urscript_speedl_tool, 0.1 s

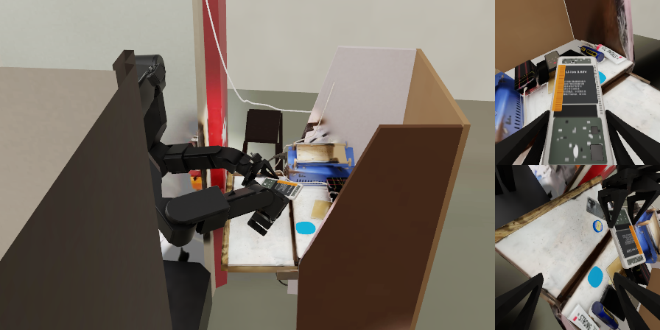R 63 1108 1335, -5 73 68, 59 -53 61, 96. L 83 1131 1527, 83 40 -39, -51 24 -83, 72. Camera 1285, 0 56 83, 100 0 0

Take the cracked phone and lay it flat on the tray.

speedl(in_tool([0.000, 0.000, 0.000, 0.00, 0.00, 0.00]), a=5) # right
rq_move(10) # right
speedl(in_tool([-0.013, 0.122, 0.003, -0.04, 0.15, 0.21]), a=5) # left
rq_move(173) # left
